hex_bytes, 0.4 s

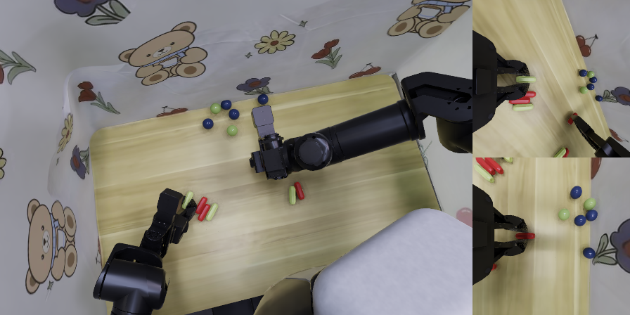R 78 934 200, -4 98 19, 97 0 22, 18. L -141 940 81, 20 82 54, 94 0 -35, 18. Camera 956, 0 98 22, 100 0 0

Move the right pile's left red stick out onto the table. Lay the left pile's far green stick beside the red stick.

7F07FA80180D7F97E6ABF96387573E80A7FE7EAFFF
